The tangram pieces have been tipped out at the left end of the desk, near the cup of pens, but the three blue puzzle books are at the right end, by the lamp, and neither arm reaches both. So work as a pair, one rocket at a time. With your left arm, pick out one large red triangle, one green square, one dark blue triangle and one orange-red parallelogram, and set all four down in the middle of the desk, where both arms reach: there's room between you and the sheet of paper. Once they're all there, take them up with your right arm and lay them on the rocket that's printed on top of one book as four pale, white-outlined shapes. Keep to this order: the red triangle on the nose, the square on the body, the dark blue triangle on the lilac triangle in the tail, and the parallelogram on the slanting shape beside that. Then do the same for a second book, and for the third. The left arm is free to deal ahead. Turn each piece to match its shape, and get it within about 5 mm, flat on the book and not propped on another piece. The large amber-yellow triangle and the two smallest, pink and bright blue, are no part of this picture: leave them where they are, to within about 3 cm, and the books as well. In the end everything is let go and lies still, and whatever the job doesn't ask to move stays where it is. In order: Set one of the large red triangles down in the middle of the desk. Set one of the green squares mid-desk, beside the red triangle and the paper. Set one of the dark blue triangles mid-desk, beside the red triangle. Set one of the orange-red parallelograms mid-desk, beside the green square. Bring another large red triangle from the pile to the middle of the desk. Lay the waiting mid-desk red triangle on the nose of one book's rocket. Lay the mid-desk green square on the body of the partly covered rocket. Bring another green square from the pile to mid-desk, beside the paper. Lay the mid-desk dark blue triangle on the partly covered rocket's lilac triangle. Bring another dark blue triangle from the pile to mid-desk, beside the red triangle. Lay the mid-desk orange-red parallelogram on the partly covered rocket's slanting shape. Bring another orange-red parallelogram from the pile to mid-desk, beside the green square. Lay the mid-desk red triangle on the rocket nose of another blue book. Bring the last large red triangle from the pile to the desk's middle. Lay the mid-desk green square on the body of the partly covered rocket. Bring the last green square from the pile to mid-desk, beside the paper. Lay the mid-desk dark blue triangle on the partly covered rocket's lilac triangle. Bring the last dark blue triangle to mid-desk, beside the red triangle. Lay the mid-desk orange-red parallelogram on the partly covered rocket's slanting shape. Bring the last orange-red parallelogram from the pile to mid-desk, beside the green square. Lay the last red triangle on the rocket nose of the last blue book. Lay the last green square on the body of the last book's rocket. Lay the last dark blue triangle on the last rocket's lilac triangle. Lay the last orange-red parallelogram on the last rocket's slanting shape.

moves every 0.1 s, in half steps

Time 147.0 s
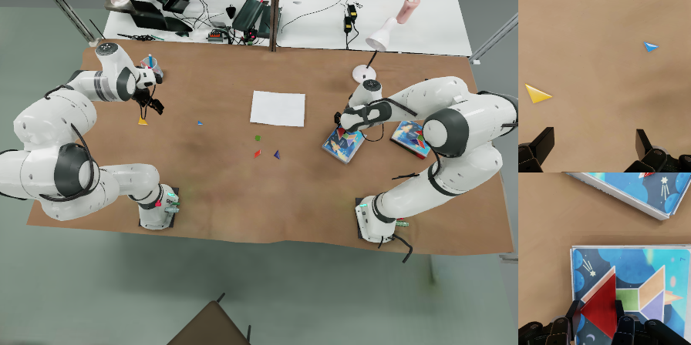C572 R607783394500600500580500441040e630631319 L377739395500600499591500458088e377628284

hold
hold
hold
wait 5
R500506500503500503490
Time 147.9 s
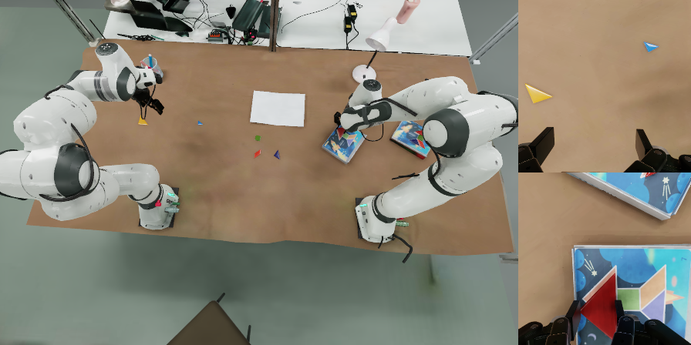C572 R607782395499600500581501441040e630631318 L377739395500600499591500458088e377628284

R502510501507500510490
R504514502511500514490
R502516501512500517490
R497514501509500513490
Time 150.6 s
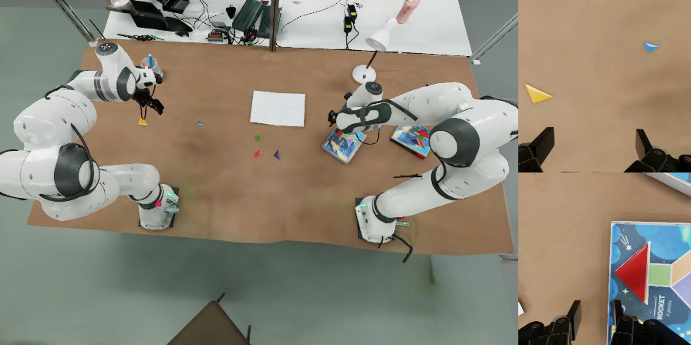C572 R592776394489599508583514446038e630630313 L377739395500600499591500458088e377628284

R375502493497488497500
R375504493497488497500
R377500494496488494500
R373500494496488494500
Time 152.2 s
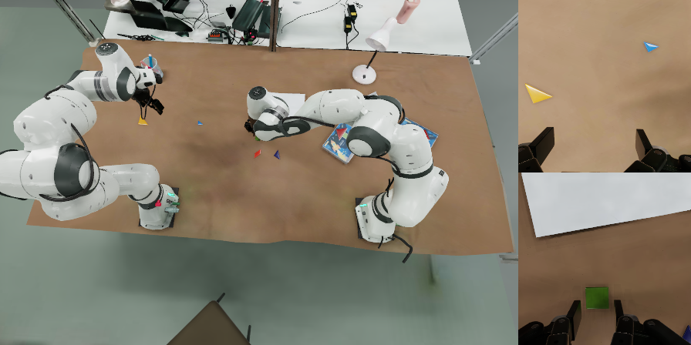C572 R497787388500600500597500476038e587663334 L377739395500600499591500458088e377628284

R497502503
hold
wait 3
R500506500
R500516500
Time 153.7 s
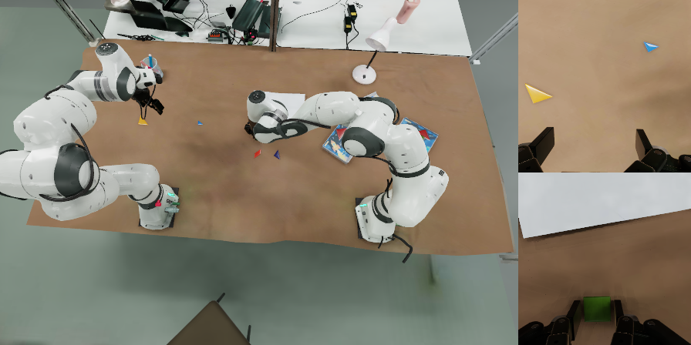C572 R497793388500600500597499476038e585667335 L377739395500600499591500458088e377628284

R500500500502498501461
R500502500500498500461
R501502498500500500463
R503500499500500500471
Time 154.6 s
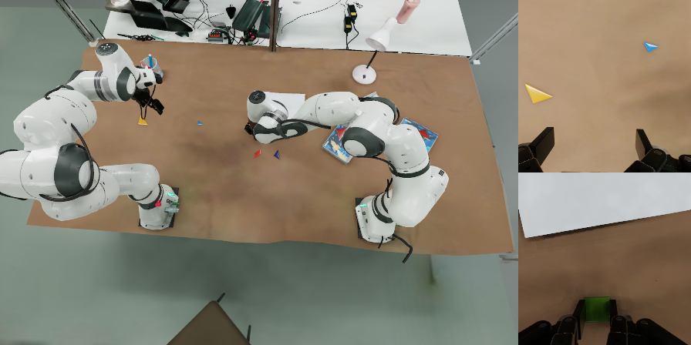C572 R497793388500600500597500477028e586666335 L377739395500600499591500458088e377628284

R501478498
R503456499
R506438501500496500490
R538436500500488500490
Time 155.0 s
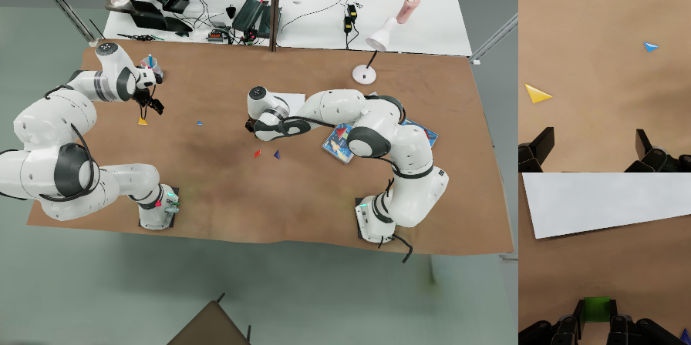C572 R499784388501600501598499479028e589661333 L377739395500600499591500458088e377628284

R562442500499482502490
R600460498499474502490
R619472500499466502490
R633488498499464502490
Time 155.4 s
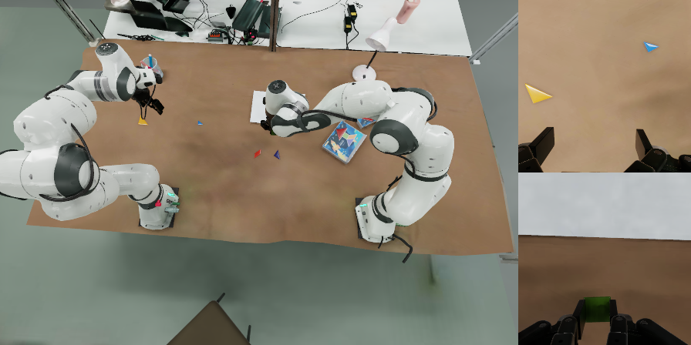C572 R521777389501600500600499501028e601648330 L377739395500600499591500458088e377628284

R632494499498464504490
R631496497499462502490
R631496498501462503490
R631494498501462503490
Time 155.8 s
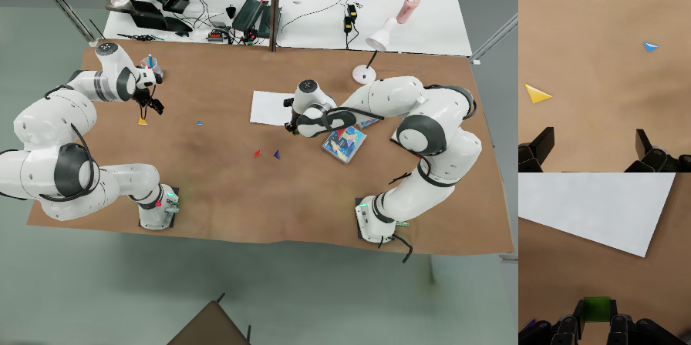C572 R550777389501600500596499528028e615638325 L377739395500600499591500458088e377628284

R632496499501462503490
R632494501501462503490
R630494500501462503490
R630500500499462502490
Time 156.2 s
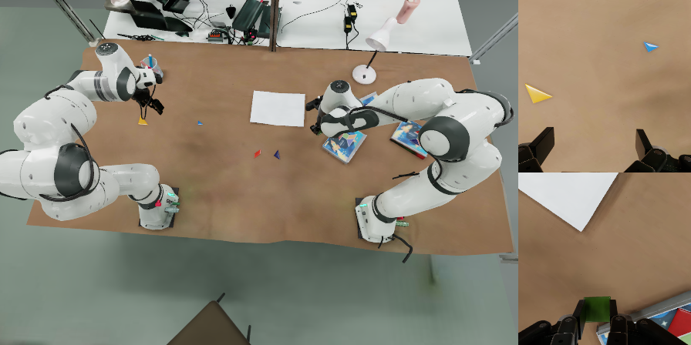C572 R575777389500600500586500551028e625632318 L377739395500600499591500458088e377628284

R629506502499462502490
R628512504502462501490
R626514503502464501490
R602514503502470501490
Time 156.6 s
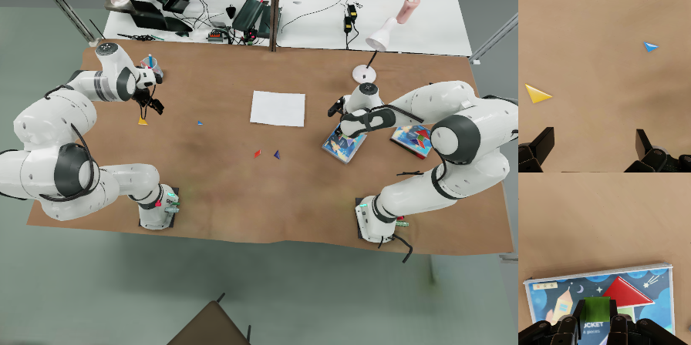C572 R606780388500600499567500575028e632629314 L377739395500600499591500458088e377628284

R579512506502476501490
R540508505502486501490
R518508504500494500490
R501502507
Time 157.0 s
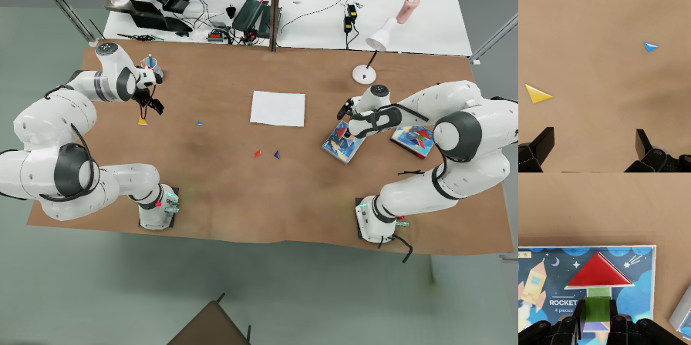C572 R615782388500600500560500580028e635629314 L377739395500600499591500458088e377628284

R499500506
R499498506
R498498504
R498498504
R498498504
R498498504
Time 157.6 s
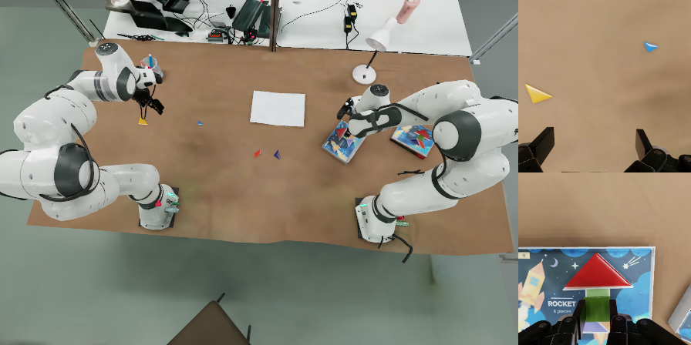C572 R615782389500600500560500580028e635629315 L377739395500600499591500458088e377628284

hold
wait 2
R499506502
R497512501
R497516501
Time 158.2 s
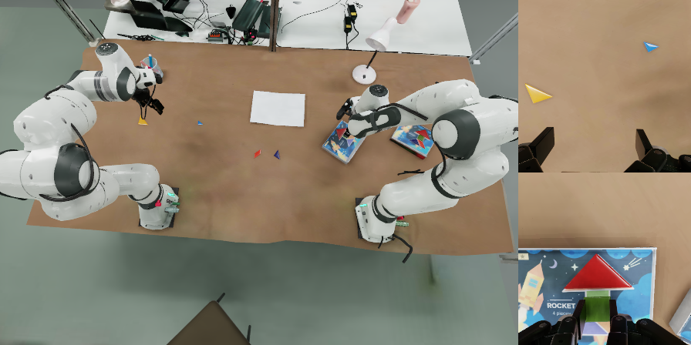C572 R615784389500600499560500580028e635630316 L377739395500600499591500458088e377628284

R497518501
R499514502
R499512502
R501506503
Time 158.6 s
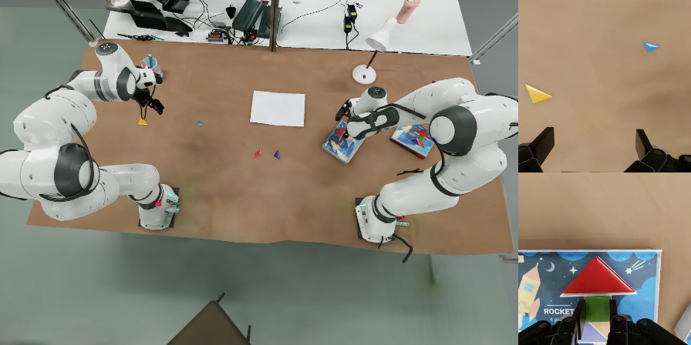C572 R614786389500600499560500580028e634631319 L377739395500600499591500458088e377628284

R500504500
hold
hold
hold
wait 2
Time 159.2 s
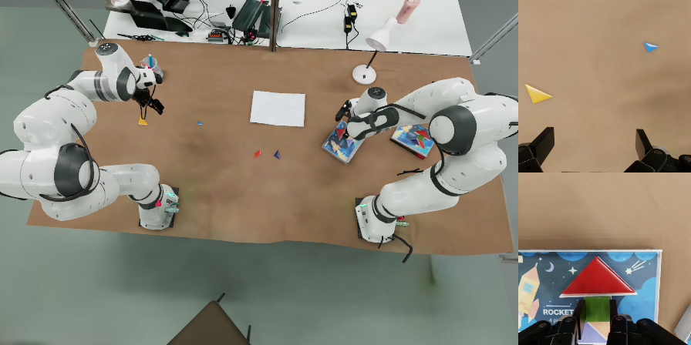C572 R614787389500600500560500580028e634631319 L377739395500600499591500458088e377628284

hold
R500500500500500500514
R500500500500500500511
R500500500500500500511
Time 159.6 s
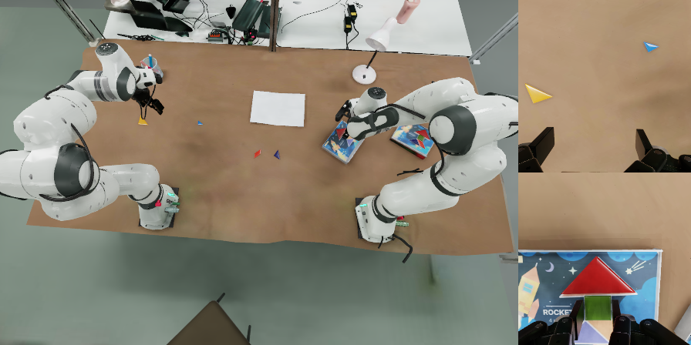C572 R614787389500600500560500580036e634631319 L377739395500600499591500458088e377628284

R500500500500500500505
R500490500
R500480500
R496462498
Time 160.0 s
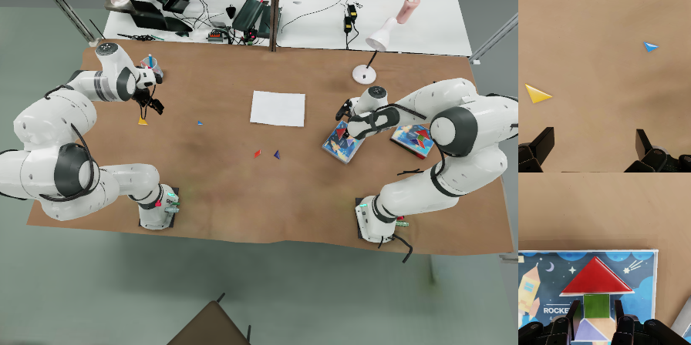C572 R614784389500600500560500580039e634630317 L377739395500600499591500458088e377628284

R489452495
R465456486499508502500
R441468480499514502500
R409486469500520500500
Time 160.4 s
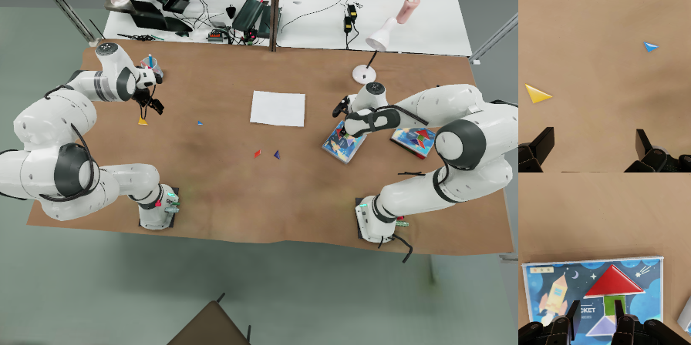C572 R605777387500600500565500576039e633628309 L377739395500600499591500458088e377628284

R392494466500524500500
R380498464500526500500
R379500466498528499500
R379502466498528499500
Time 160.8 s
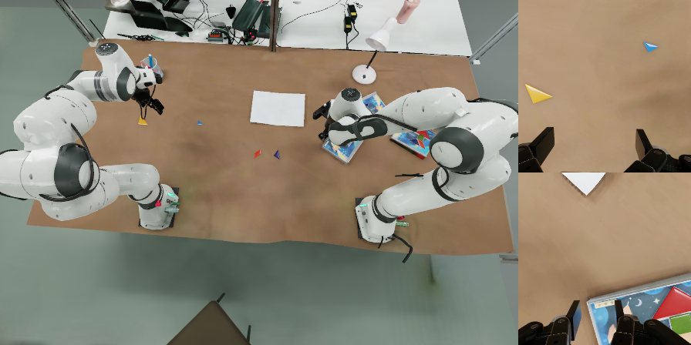C572 R580777379500600500579500561039e628629310 L377739395500600499591500458088e377628284

R377500465498528499500
R379502466500528500500
R379504466500528500500
R379512466499528497500
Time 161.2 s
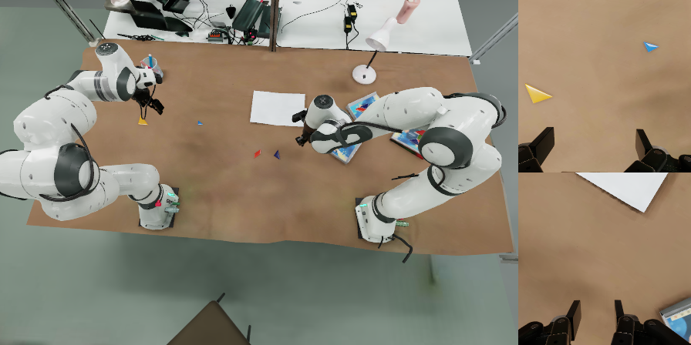C572 R554777371499600500590501543039e620632315 L377739395500600499591500458088e377628284

R378518468499528497500
R379524471501526498500
R385528471500526500500
R407528477500522500500
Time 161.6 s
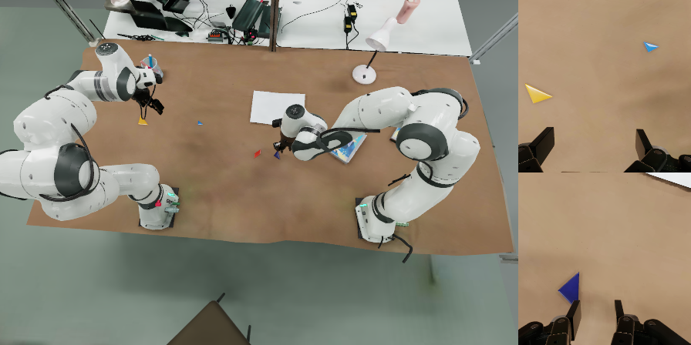C572 R532782365499600500597501526039e610638322 L377739395500600499591500458088e377628284

R424524483501518498500
R461516493501510498500
R481510498
R498502504
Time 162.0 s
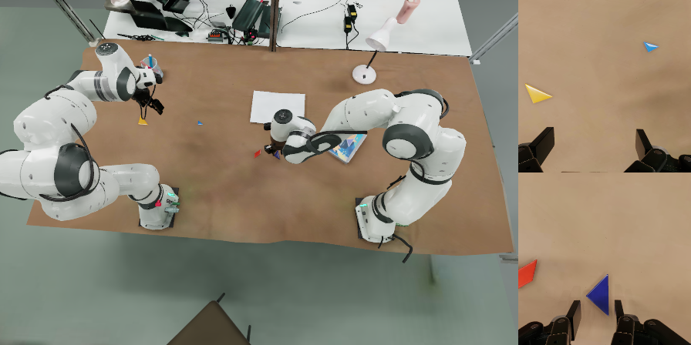C572 R522786362500600500598500518039e603643325 L377739395500600499591500458088e377628284

hold
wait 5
R499508502
R498518504
R497526505
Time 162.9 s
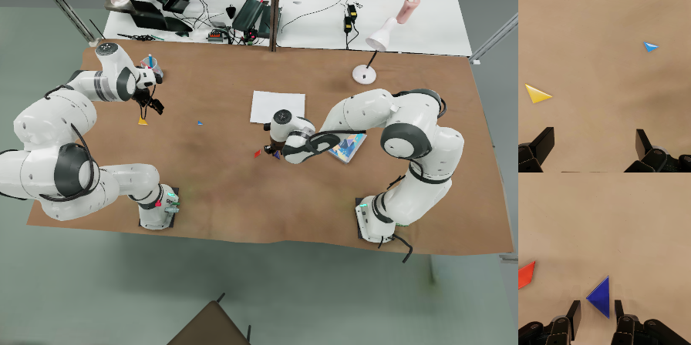C572 R522788362500600500598500518039e602645326 L377739395500600499591500458088e377628284

R497528507
R496522505
R497516501
R499510502
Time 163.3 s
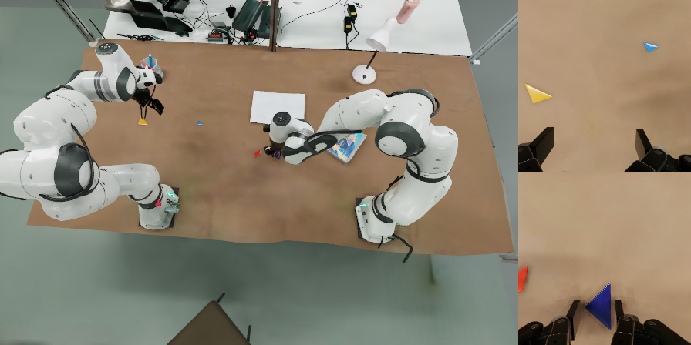C572 R521792363500600500598500518039e600647328 L377739395500600499591500458088e377628284

R499506502
R499504502
hold
R499502502500500500461
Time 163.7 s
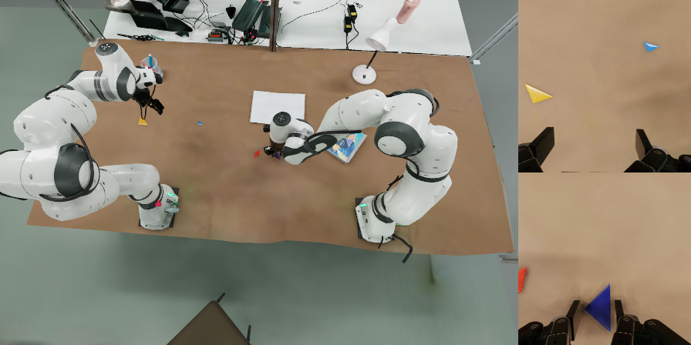C572 R521793363500600500598500518038e600647328 L377739395500600499591500458088e377628284

R499502502500500500461
R500502500500500500463
R500502500500500500472
R500502500500500500472
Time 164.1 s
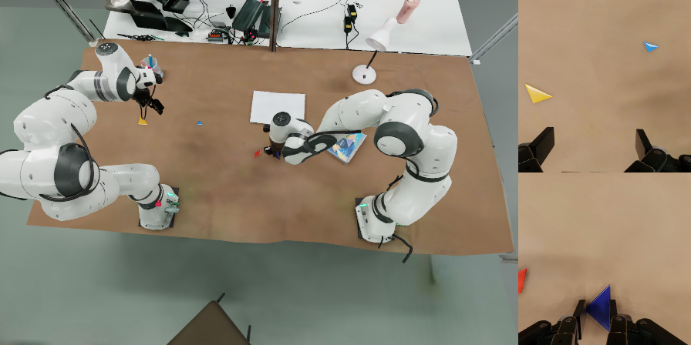C572 R521793363500600500598500518027e600647328 L377739395500600499591500458088e377628284

R500502500500500500472
R500490500
R500478500
R504456500
R512440499498502499490
R540436503498508499490
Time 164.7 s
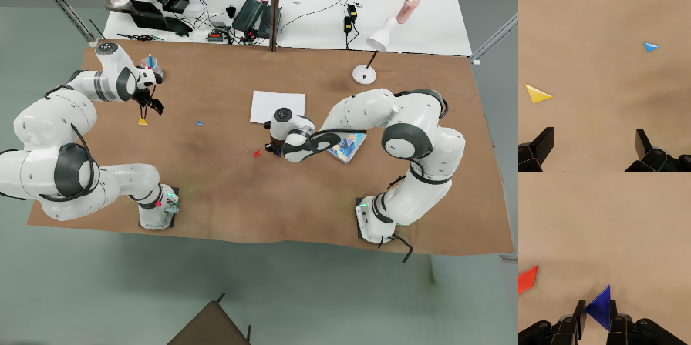C572 R523784364500600500599500516027e604642324 L377739395500600499591500458088e377628284

R565442508500514500490
R600460513500522500490
R615474513499526502490
R628490519499528502490
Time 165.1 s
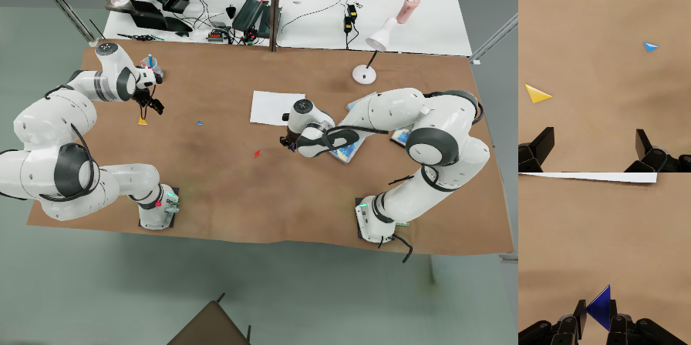C572 R543777368500600500600500499027e615634316 L377739395500600499591500458088e377628284

R630496520499530502490
R628498519500530500490
R626496518500528500490
R628496519500528500490
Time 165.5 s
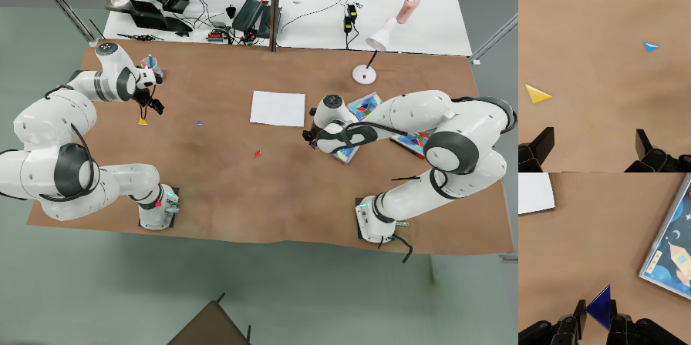C572 R570777372501600500597499476027e625629309 L377739395500600499591500458088e377628284

R630498520502530501490
R629504522502530501490
R628508519500528500490
R624512522500528500490
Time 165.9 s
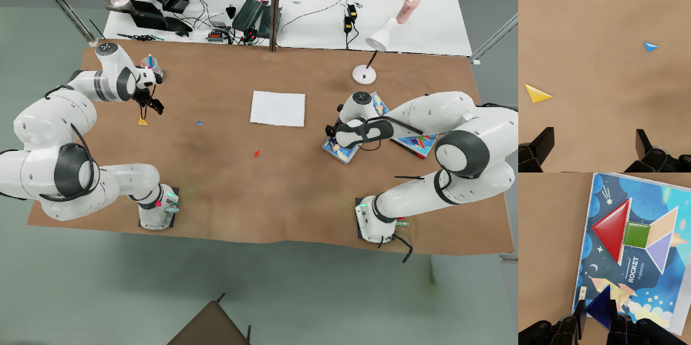C572 R598778377500600500589500454027e631627306 L377739395500600499591500458088e377628284

R622514523500528500490
R599518515500522500490
R578518512500516500490
R541514508500510500490
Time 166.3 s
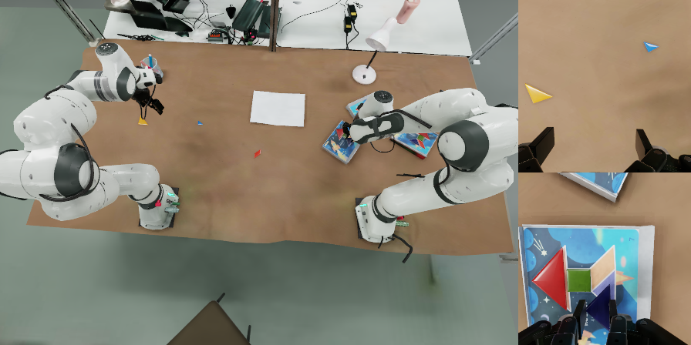C572 R617782380500600500581500441027e635627308 L377739395500600499591500458088e377628284

R521510503
R504502500
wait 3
R503504499
R504510500
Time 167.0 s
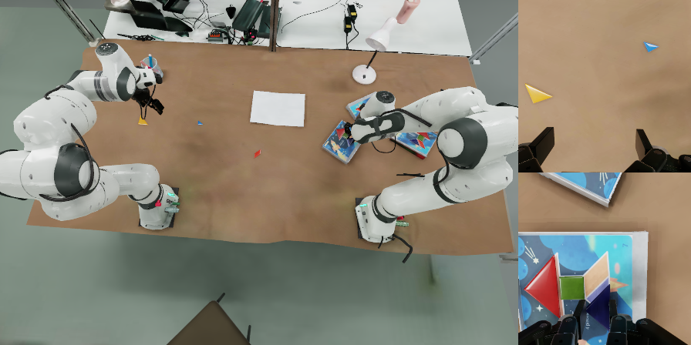C572 R618783381500600500580500440027e635628309 L377739395500600499591500458088e377628284

R504516500
R504516502
R502512501
R500508500
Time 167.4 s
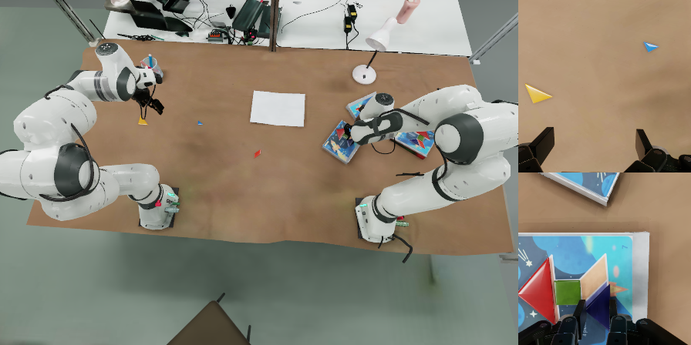C572 R619785381500600500580500440027e635629312 L377739395500600499591500458088e377628284

R500506500
R499504502
hold
hold
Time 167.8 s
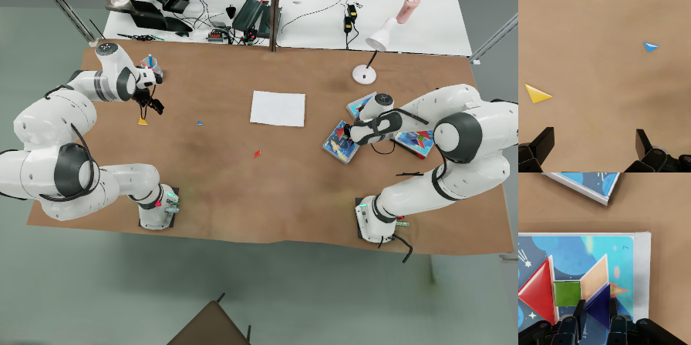C572 R619786381500600500580500440027e635629313 L377739395500600499591500458088e377628284

hold
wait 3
R500500500500502500514
R500500500500502500511
R500500500500500500511
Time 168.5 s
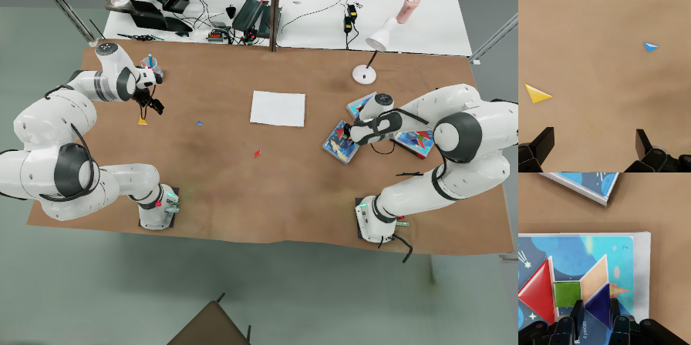C572 R619786381500600500580500440036e635629313 L377739395500600499591500458088e377628284

R500500500500500500506
R500490500
R500480500
R495462497
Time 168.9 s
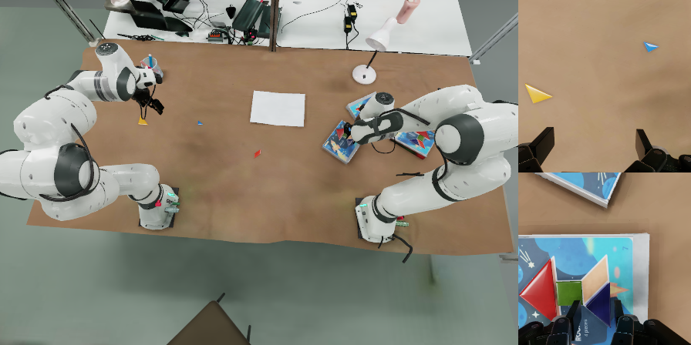C572 R619784381501600500580500440039e635628310 L377739395500600499591500458088e377628284

R489452495
R459460490500502500492
R433472487500504500492
R391488483499506502493
